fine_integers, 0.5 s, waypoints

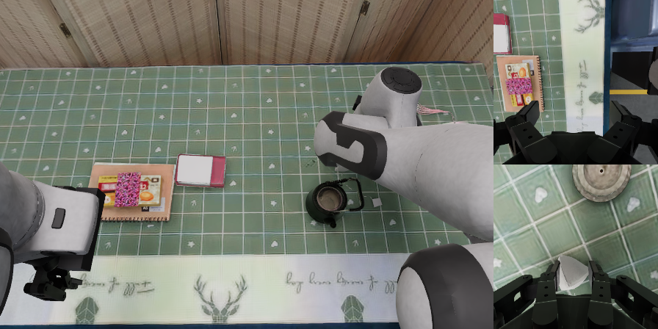R 624 -244 22, -1 2 -100, -37 -93 -2, 33. L 332 250 307, 0 0 -100, -100 0 0, 85. Camera 239 -6 853, 40 2 -91, 3 -100 -1
62391,-24434,2187,-30635,5890,198,3301,33157,25002,30734,22190,-22229,71,8494

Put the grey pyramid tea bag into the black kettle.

62361,-24436,1982,-30662,5937,174,2879,33154,25001,30730,22190,-22228,70,8493
